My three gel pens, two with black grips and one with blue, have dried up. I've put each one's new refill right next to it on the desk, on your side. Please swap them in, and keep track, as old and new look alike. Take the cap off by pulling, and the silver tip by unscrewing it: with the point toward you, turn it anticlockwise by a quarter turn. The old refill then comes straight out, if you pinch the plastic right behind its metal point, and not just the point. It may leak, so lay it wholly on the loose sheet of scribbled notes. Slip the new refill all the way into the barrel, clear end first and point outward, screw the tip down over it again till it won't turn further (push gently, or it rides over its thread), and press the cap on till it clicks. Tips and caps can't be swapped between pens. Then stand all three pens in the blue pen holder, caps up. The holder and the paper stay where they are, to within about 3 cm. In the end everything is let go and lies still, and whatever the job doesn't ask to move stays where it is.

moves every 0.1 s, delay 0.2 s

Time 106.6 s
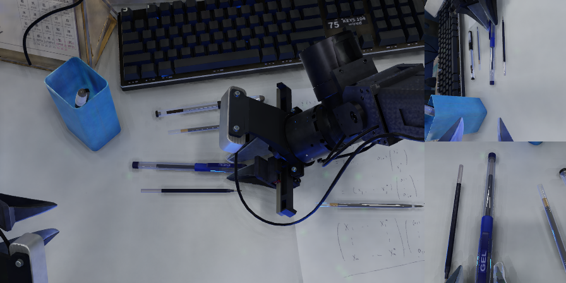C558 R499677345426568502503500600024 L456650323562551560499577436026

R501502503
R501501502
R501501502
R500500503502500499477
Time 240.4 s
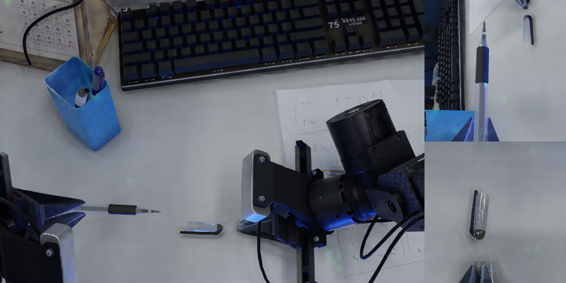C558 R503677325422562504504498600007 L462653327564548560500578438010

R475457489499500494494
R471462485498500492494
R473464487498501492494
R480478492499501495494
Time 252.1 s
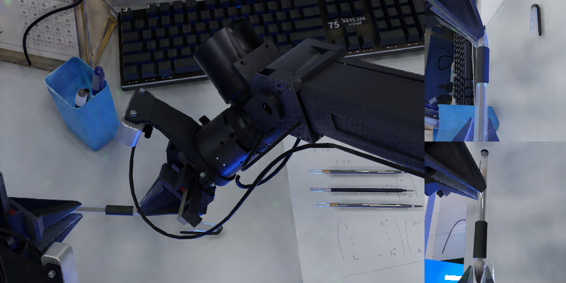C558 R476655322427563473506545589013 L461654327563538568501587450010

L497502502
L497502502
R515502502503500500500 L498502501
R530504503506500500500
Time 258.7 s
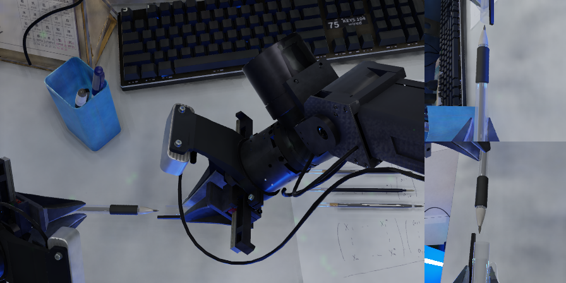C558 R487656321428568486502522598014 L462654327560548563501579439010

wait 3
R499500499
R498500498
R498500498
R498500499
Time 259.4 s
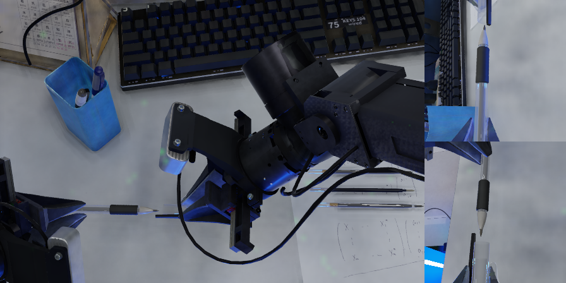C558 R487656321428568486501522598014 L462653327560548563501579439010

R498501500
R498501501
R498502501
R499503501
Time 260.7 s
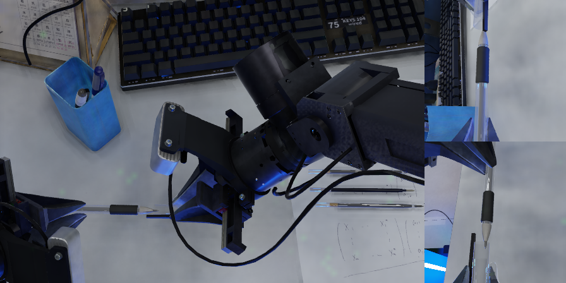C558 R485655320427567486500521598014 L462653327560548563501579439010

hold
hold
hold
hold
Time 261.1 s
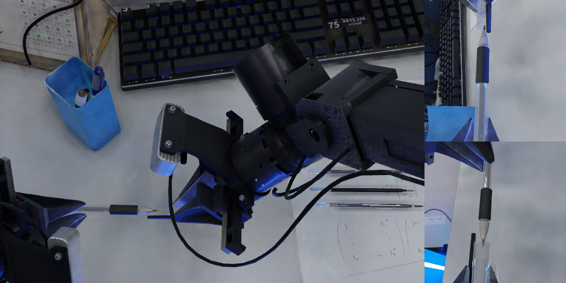C558 R485655321428568486501521598014 L462653327560548563501579439010

R499500500
hold
R498500500
R497500500
R497500499
R497500499
R497500500
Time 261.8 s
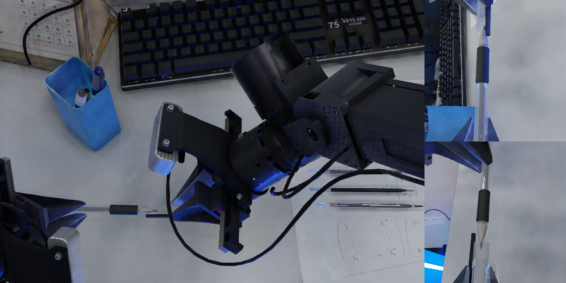C558 R484655321428568486501521598014 L462653327560548563501579439010

R496500500
R494500500
R492499500
R495499500
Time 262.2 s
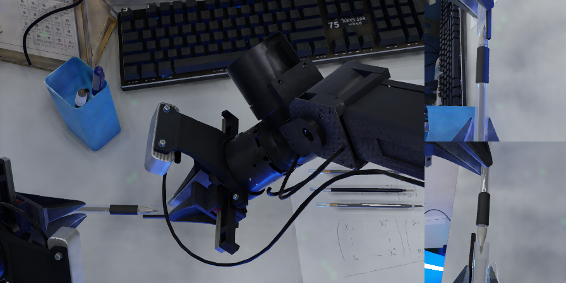C558 R483656321428568486501521598014 L462653327560548563501579439010

R498499500
hold
hold
R495500500
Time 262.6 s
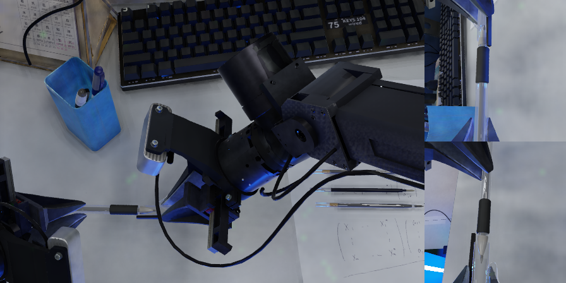C558 R482655321428568486501522598014 L462653327560548563501579439010

R491500500501500501490
R488498500502500501490 L502500499499501499491
R487496501503500502490 L503499498499502498491
R484491500501498505490 L508497495499505497491
R481486498499496508490 L514495491500508495491
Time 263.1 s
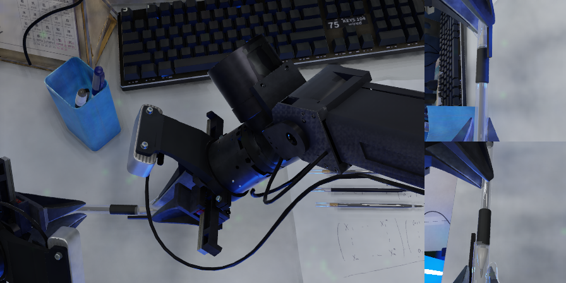C558 R479656321428568487502520598014 L462653327560548563501579439010

R479482497496495510490 L520493487500511493491
R477477495494493512490 L526491482499515491491
R480478493491493512490 L527491481499516490491
R482479492488493511490 L527492480499516490491
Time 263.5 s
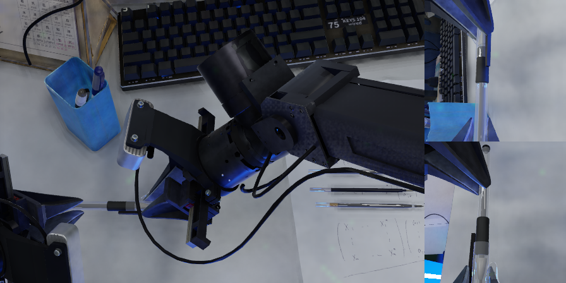C558 R477655322427567485502524597014 L461653328559549565501579439010

R487484492488495509490 L523493483499514492491
R491487492490496507490 L519494486500512493492
R494489493492497505490 L517495488500510494491
R495490493493498505490 L515495490500509495491
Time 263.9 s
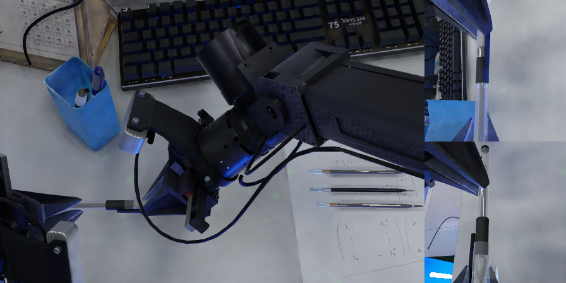C558 R476655322427564476501537593014 L461654328558549565502579438010

R497493494495498504490 L513497491500508496491
R499494494496499503490 L510498493500506497491
R501496495496499502490 L507498495500505498491
R502498496496499501490 L505499496501503499491
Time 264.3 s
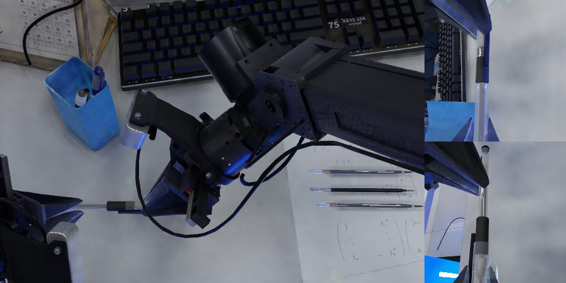C558 R477655322427563472502542591014 L461654328559549564502579438010

R504499496496500500490 L503500498
R503500497497500500490 L502500499
R502500497 L502500499
R502499497 L502499499
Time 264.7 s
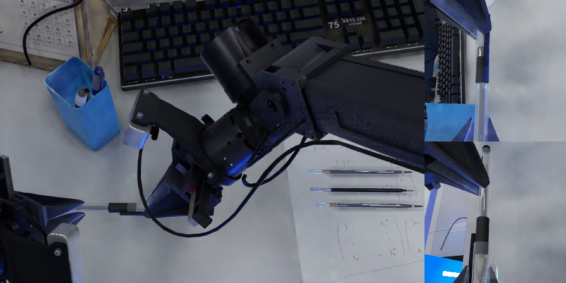C558 R477655322427562471502543590014 L462654328560549564502578438010

R502499497 L501499499
R502499497 L501499499
R502499497 L502499498
R502499498 L502499499
R501499499
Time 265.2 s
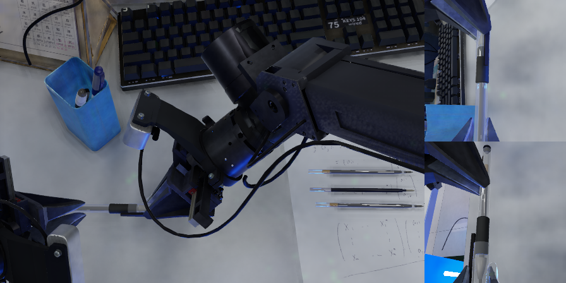C558 R477655321427562471502544590014 L462654327560549563501578438010

hold
hold
hold
hold
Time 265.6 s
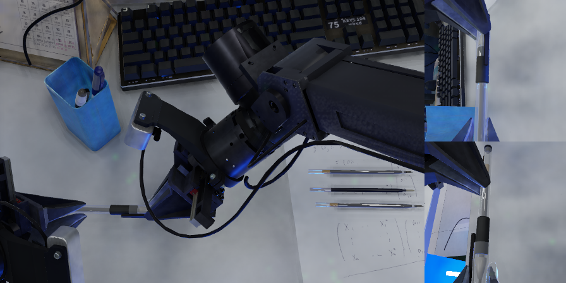C558 R478655321427561470501545589014 L462654327561548563501579438010

hold
L500500500500499500517
L500500500500499500517
L490493491499499500514
L480489481
L475487474
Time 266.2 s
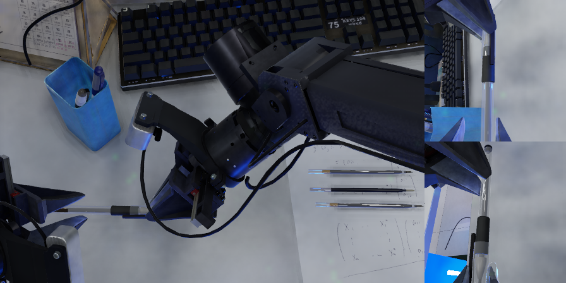C558 R478655321427561470502546589014 L462652327561547564501580440024

R512491501 L486495481497500501500
R524482501 L496502490497501501500
R521482499 L500504497497500501500
R515486502504497501490 L499504498
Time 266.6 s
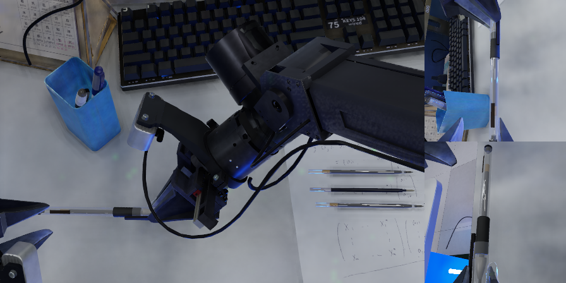C558 R480654320428562469502546589014 L455647321561546565502580441026

R511490502508495500490 L499503499
R504489504514492501490 L499503499
R499489510519491501490 L499502500
R495493512520491501490 L499501500
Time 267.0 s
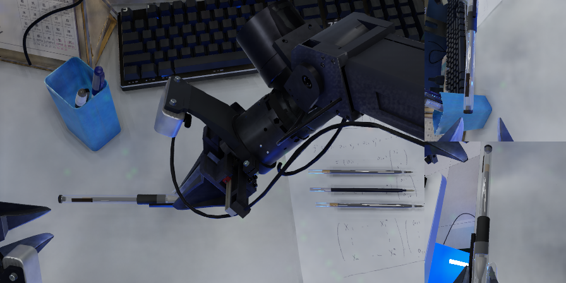C558 R486649322428563471499541591014 L455648321561547564501580440026

R493495510519491500490
R492497509519491500490
R492498509519491499490
R493499510518491499490
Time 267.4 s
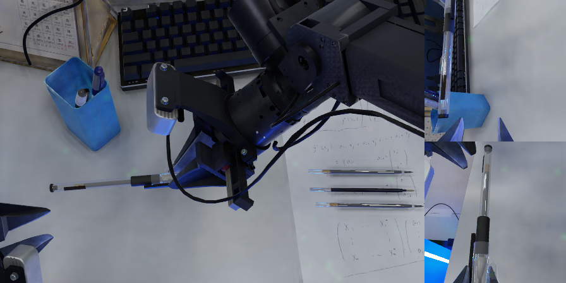C558 R485645326429568479489518598014 L455648321560548564501579439026

R492498511518491499490
R493499510518491499490
R492499510518490498490
R492497510518490498490
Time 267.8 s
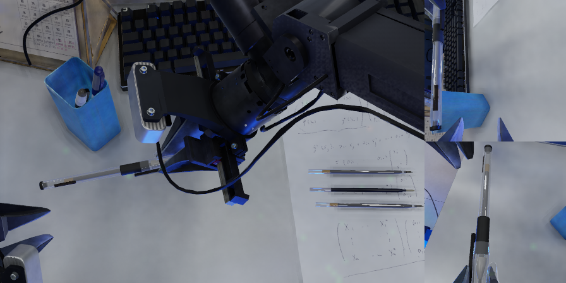C558 R482643329432572487478496598014 L455648321560548564501579439026

R492497510518491498490
R493497509518491498490
R492497510518491498490
R492496511519491498490
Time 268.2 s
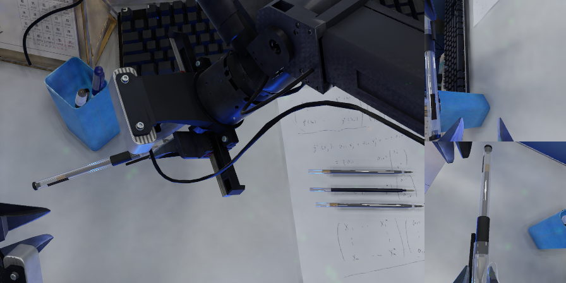C558 R479641332434575496467476591014 L455648321560548564501579439026

R491495511519491498490
R491495512519491498490
R491495512519491497490
R492494512519491497490
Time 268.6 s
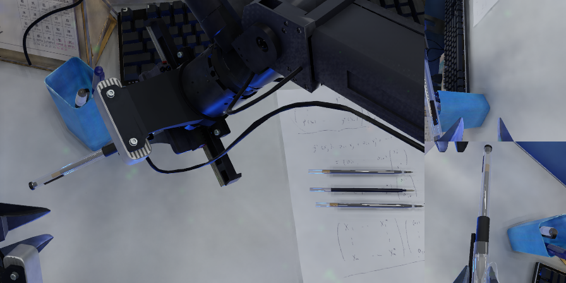C558 R477639335435576505456458580014 L455648321560548564501579439026

R492494511518491497490
R492493511518491496490
R492493511519491496490
R492494509519491495490
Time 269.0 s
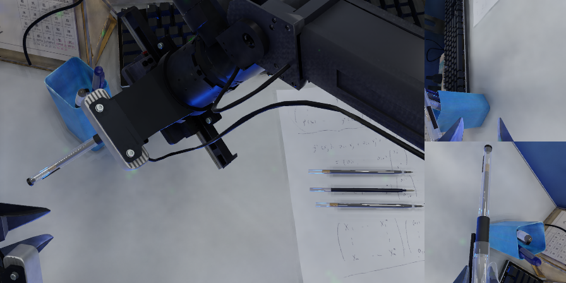C558 R475637339437576514446444563014 L455648321560548564501579439026

R492493510519491496490
R492491511519491496490
R492490512519492495490
R492490511519492495490
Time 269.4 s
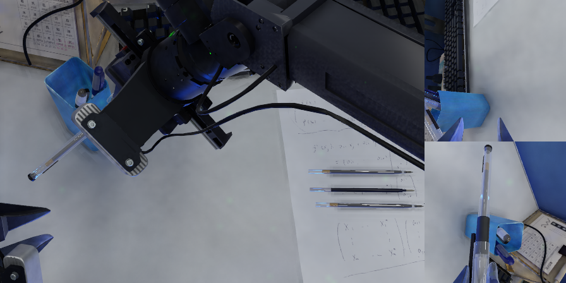C558 R472634342438575523437435542014 L455648321560548564501579439026

R492490510518492494490
R492489511518492494490
R493488510518492494490
R494487509518492493490
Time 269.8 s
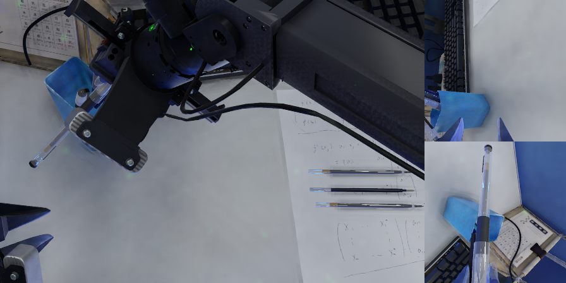C558 R470630345440573533429432521014 L455648321560548564501579439026

R494485510518493493490
R494484509519493492490
R494484509518493492490
R495485508518493492490
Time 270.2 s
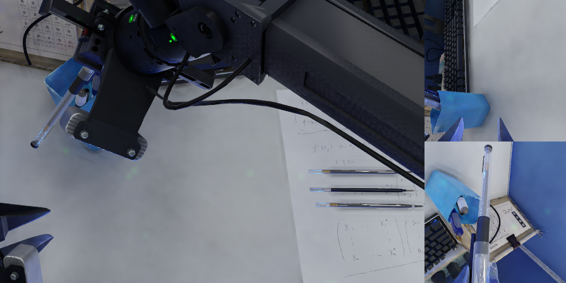C558 R467624348441569542424435499014 L455648321560548564501579439026

R496486508518494491490
R496487508518494491490
R496487508518494491490
R497490508518495491490
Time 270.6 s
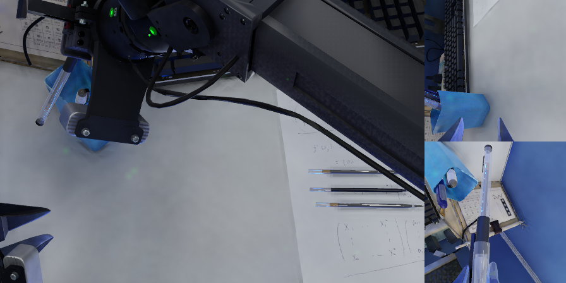C558 R466617351443565550419445478014 L455648321560548564501579439026

R496491509519495491490
R495492509519495490490
R495491509519495490490
R495493510518496491490
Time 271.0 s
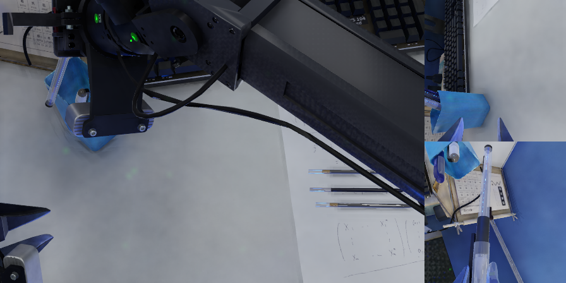C558 R465615353445560558416460462014 L455648321560548564501579439026

R494496510517497491490
R495499508513498493490
R495499508512498493490
R495500509513498493490
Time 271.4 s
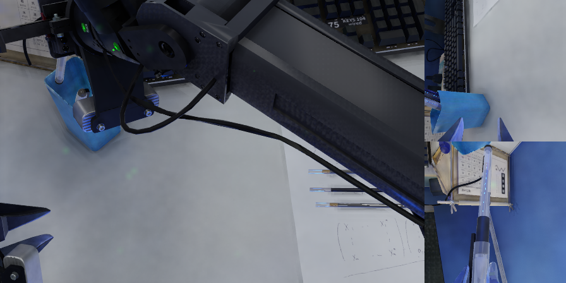C558 R463612355447554566416478451014 L455648321560548564501579439026

R496500508512499493490
R497499505508500496490
R498498504505501499490
R499500503
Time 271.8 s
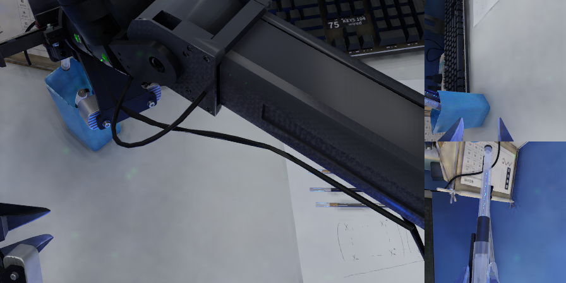C558 R462613357449550570417490446014 L455648321560548564501579439026

R500499503
R500497503
R500496502
R500496502
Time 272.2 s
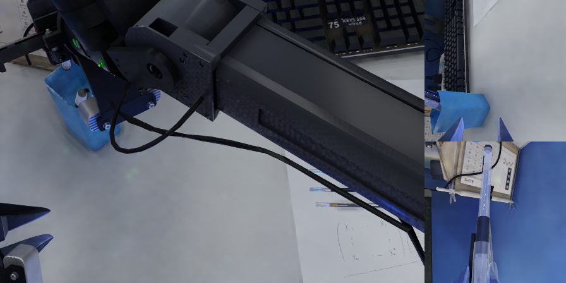C558 R461614358449550570417492446014 L455648321560548564501579439026

R500498501
hold
hold
hold
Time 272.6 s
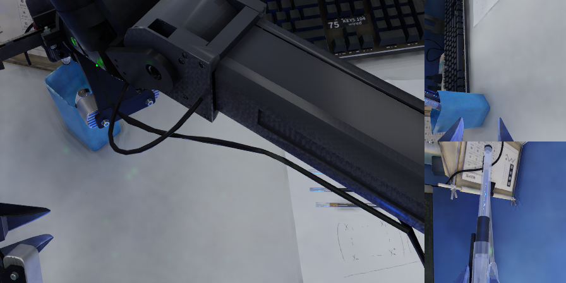C558 R461613358450548572416493446014 L455648321560548564501579439026

hold
R499511501
R498523502
R496531504500499499490
R495530506
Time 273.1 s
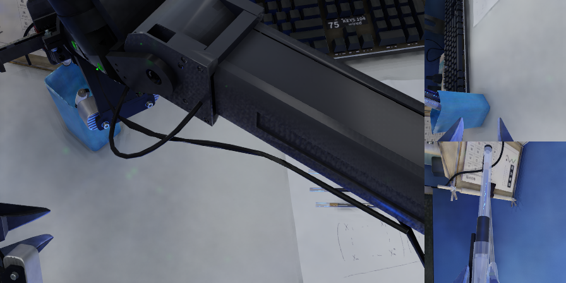C558 R461616358450548572416493446014 L455648321560548564501579439026

R492531509499496499490
R491539510497495496490
R493533507497495496490
R491529508496493495490
